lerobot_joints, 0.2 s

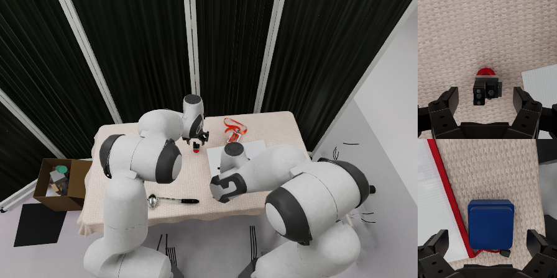R joints 16 2 10 -156 -1 158 76, 362 -75 78, 0 0 -100, -100 9 0, 85. L joints -14 31 -2 -110 3 141 -59, 603 83 73, 0 1 -100, -6 -100 -1, 61. Camera -105 11 1156, 56 0 -83, 0 -100 0
{"right_j1.pos": 15.5, "right_j2.pos": 1.9, "right_j3.pos": 9.7, "right_j4.pos": -156.1, "right_j5.pos": -0.9, "right_j6.pos": 158.3, "right_j7.pos": 76.5, "right_grip.pos": 100, "left_j1.pos": -13.6, "left_j2.pos": 30.6, "left_j3.pos": -2.4, "left_j4.pos": -110.2, "left_j5.pos": 2.5, "left_j6.pos": 140.7, "left_j7.pos": -58.7, "left_grip.pos": 72}

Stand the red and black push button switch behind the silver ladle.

{"right_j1.pos": 15.5, "right_j2.pos": 1.9, "right_j3.pos": 9.7, "right_j4.pos": -156.1, "right_j5.pos": -0.9, "right_j6.pos": 158.3, "right_j7.pos": 76.5, "right_grip.pos": 100, "left_j1.pos": -13.8, "left_j2.pos": 33.8, "left_j3.pos": -2.3, "left_j4.pos": -109.2, "left_j5.pos": 2.2, "left_j6.pos": 142.9, "left_j7.pos": -59.5, "left_grip.pos": 72}
